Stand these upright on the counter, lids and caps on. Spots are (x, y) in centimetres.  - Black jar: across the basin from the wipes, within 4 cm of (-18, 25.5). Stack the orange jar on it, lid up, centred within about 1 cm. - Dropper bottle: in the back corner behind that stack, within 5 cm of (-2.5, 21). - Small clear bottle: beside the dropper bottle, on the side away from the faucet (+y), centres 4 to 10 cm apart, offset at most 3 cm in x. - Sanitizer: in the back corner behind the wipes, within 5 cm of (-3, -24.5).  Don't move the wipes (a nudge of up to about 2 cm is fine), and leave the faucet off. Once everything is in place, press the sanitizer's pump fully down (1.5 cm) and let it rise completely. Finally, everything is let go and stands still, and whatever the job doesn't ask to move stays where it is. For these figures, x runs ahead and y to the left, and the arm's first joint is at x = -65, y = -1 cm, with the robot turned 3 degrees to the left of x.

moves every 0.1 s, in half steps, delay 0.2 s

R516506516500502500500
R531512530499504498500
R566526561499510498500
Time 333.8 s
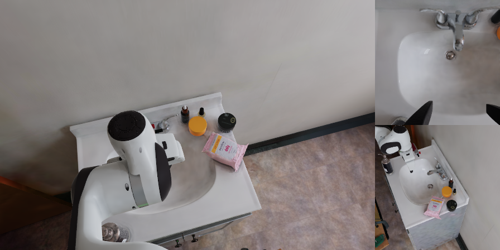C562 R468681305498600503596501527085e500569198

R592536591499516498500
R613546613499520498500
R619552626497522500500
R619554629497526500500
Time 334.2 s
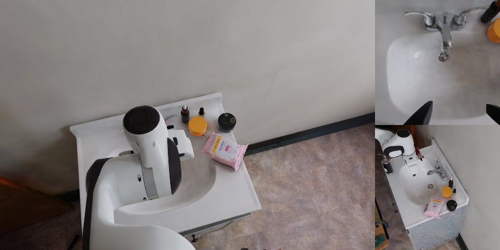C562 R476684311499600504598500520085e500568204

R617556630496526498500
R616554631496528498500
R615554630496530498500
R616552631496532498500
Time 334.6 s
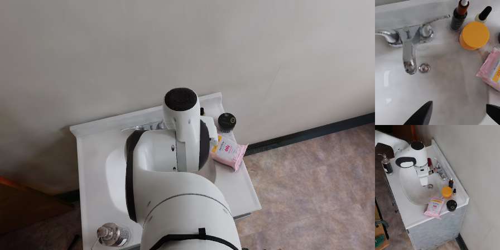C562 R494691327499600503600501506085e502570221

R616554631496532498500
R619554632496532498500
R620556630496530498500
R613552623496526498500
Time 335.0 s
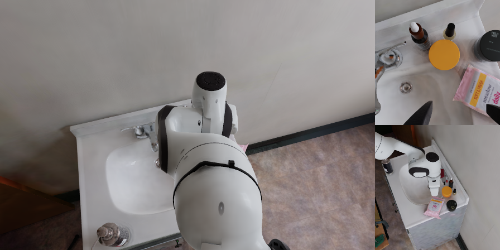C562 R512698343499600502600501491085e505576239

R605550616494524499500
R582540594493518500500
R562530576494514502500
R535518549494508502500
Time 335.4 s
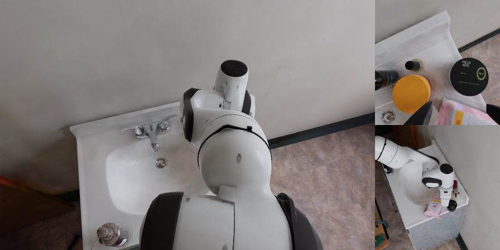C562 R529705359501600503598500478085e510585254

R515508528494506502500
R505500514495504503500
R499496506497504502500
R500494503497504502500
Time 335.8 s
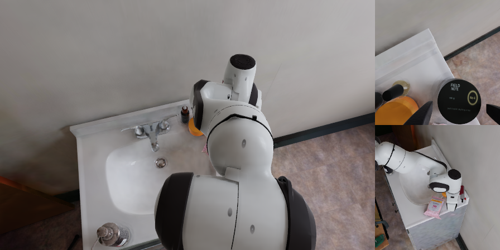C562 R535709367501600502597500475085e513591261

R500496500497504502500
hold
hold
hold
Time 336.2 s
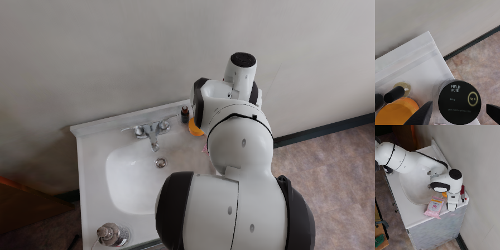C562 R534708367500600501597500474085e513591262

hold
hold
hold
hold
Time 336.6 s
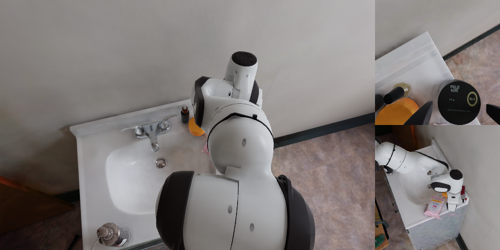C562 R535708367500600500596500473085e513592262

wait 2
R502516499
R506534501
R506554501
R505568504
R506562508
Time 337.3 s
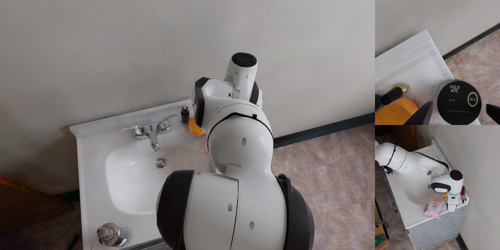C562 R535710367500600499596500473085e513593263

R504552509
R504534512
R504522512
R504510512
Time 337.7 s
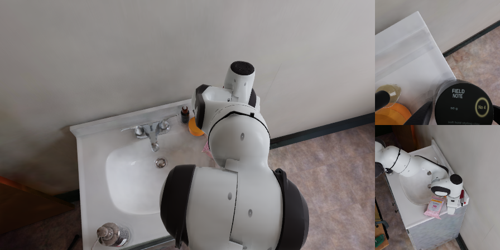C562 R535719366499600498596500473085e514596266

R503504510
R503502510
R503502510
R501502509
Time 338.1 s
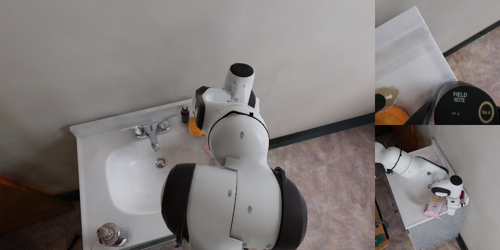C562 R535721366500600498596500473085e514597267

R501502509
R502504506
R501504502
hold
hold
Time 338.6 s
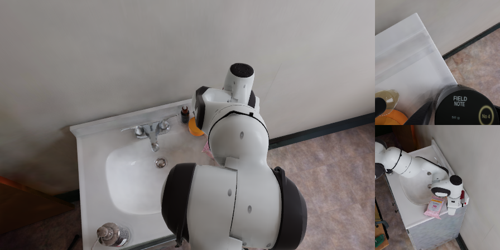C562 R536721368500600500596500473085e514597267

R499500496
R499498496
R499498496
R499498496
R499498496
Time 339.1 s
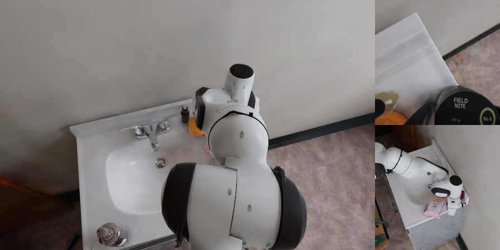C562 R536721368500600500596500473085e514597267

R500496497
R500496497
R499496498
R500496497
R500496497
R499496498
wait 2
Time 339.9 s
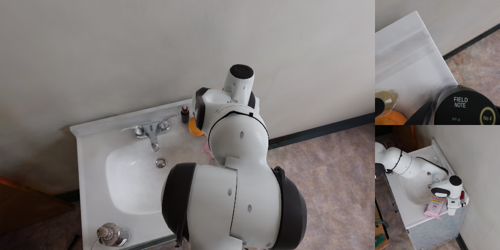C562 R536721367500600500596500473085e514597267

hold
hold
hold
R500500500498500501460
R500500500498500501460
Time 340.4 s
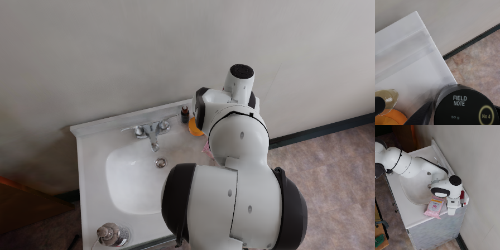C562 R536721367500600500596500473085e514597267

R500500500498500501460
R500500500498500501460
R500500500498500501460
R500476500
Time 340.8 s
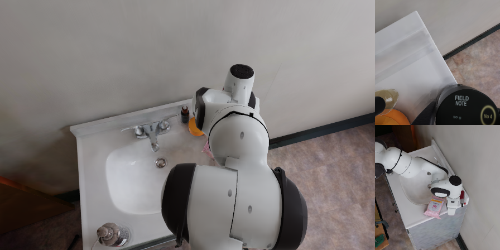C562 R536721367500600500596500473072e514597267

R500452500497498500490
R498410497497494500490
R497376492499490498490
R492360471499486498490
R488360449499482498490
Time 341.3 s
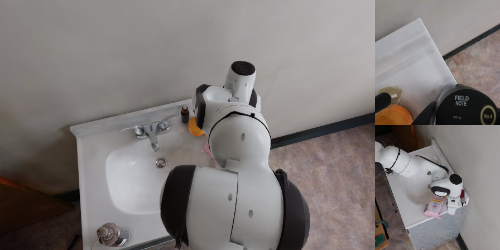C562 R536715367499600500597501475072e514594265

R476400411499480498490
R467442381499478498490
R436482362496474498490
R409504356498472497490
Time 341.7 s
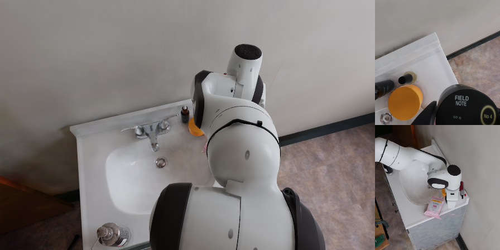C562 R533697362499600501599501483072e512585255

R385512370502468496490
R372512383504466495490
R366510394505464494490
R364508406507464493490
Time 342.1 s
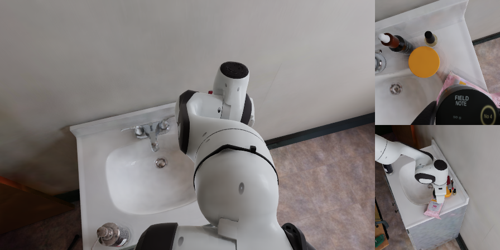C562 R519697344497600497600503497072e508577242

R365508414507462493490
R366508419508462494490
R367508423508462494490
R369506427508462497490
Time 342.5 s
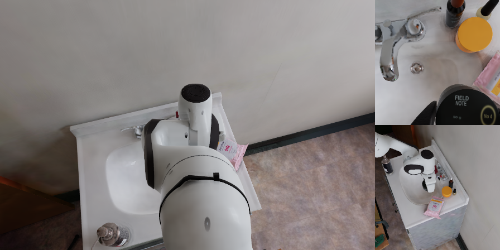C562 R496701329498600497599503515072e502573232

R367506430508462497490
R365506432508462497490
R360506435508464497490
R357508440507466500490
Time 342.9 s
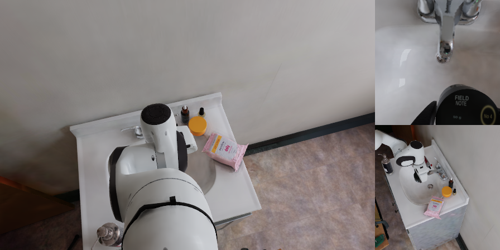C562 R475703316499600496594502534072e498571226

R351508449507468500490
R345510458507470500490
R337512474507474500490
R329518487507474500490
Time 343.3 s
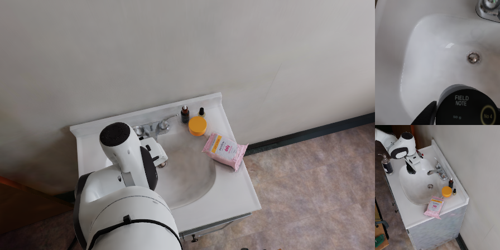C562 R453705305500600497585502552072e494571224

R324524508506476501490
R317530523504478502490
R340544531501484502490
R362556534501490502490
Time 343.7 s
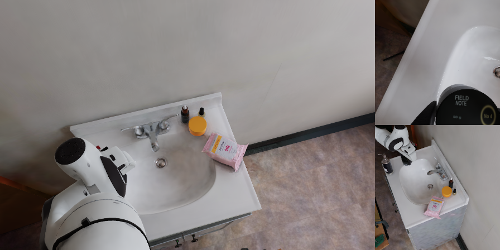C562 R430707299501600499576500565072e490572228

R407558532
R438556530500498500490
R461544528
R474532529
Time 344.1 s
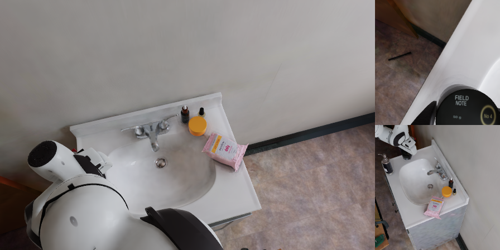C562 R413713299500600498571501571072e484578239

R480524527506504501490
R480520524506504501490
R482520523508504501490
R481520521507504500490
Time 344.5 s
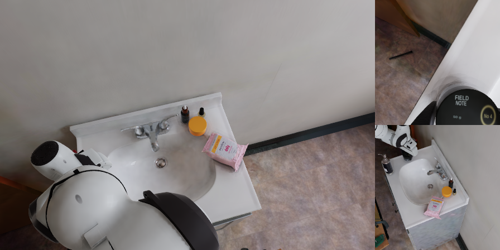C562 R412718300500600497570502571072e482581245

R482516520507504500490
R482512520506504501490
R482506520506504501490
R483504522506502501490
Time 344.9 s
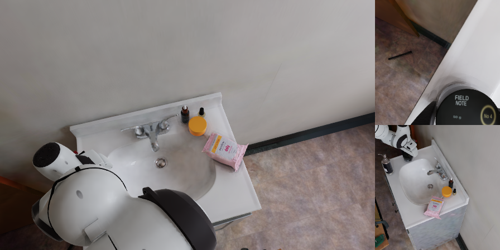C562 R412720300501600497570502571072e482582246

R483504522506502501490
R483504522506502501490
R486504518506502501490
R488504511
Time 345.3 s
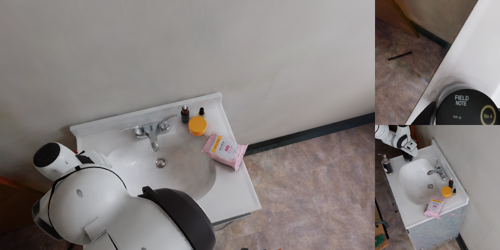C562 R411721301500600498570501571072e481582246

R493504505
hold
hold
hold
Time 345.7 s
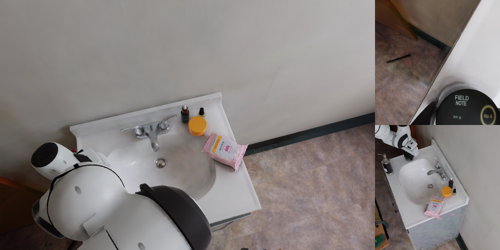C562 R409721303500600500571500571072e480583247

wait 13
R503502498
R503504498
R503504498500500500514
R503504498500500500513
R503504498500502500511
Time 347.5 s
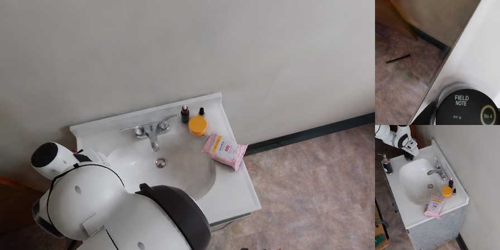C562 R409721303500600500571500571072e480583247

hold
hold
hold
R498484501
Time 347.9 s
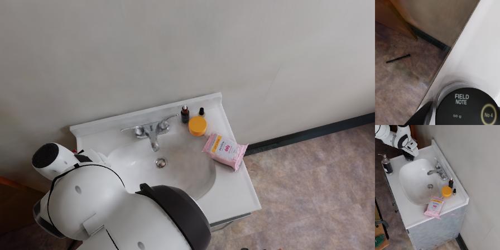C562 R410722303500600500571500570083e480583247

R498470501
R498454501
R499440498
R503430493
R507426490
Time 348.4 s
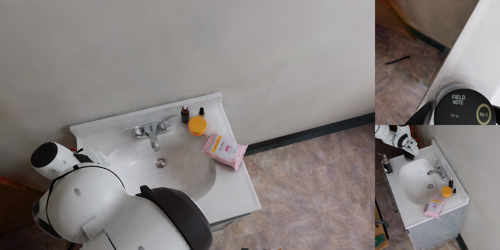C562 R409719304499600502571499570083e481582246

R536422502493502497500
R565422515494506499500
R602428533494512499500
R630434545496514501500
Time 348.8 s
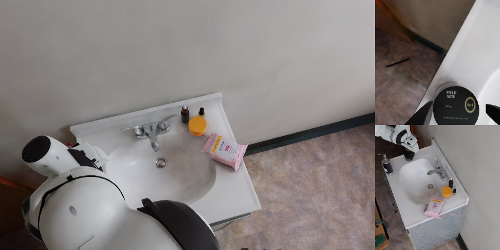C562 R410710306499600503573499568083e483579241

R645444549496518501500
R649452551496522501500
R645456549496524501500
R640458548495524503500
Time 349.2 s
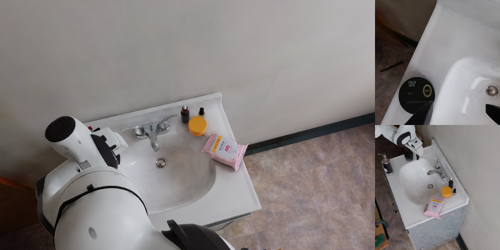C562 R428701316499600504580498561083e489574234

R637460547495526503500
R635460548495526503500
R632464551496528505500
R629468553496528505500
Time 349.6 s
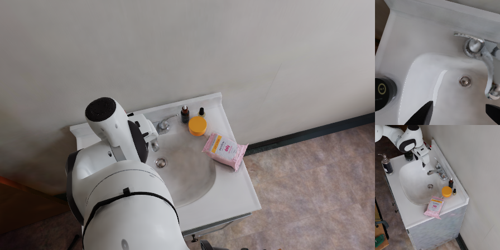C562 R451696326499600506588498547083e494572230

R625480561496526505500
R622490570496526505500
R615508582496526505500
R609526594495524506500
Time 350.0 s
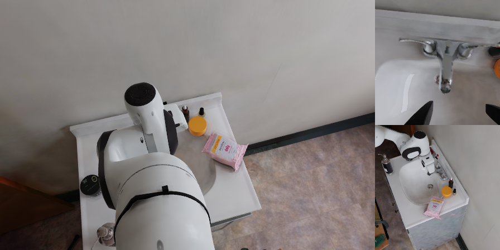C562 R473692336500600508595497532083e498572230

R602552604495522506500
R596570613495522506500
R584582614496518505500
R574588614499514506500
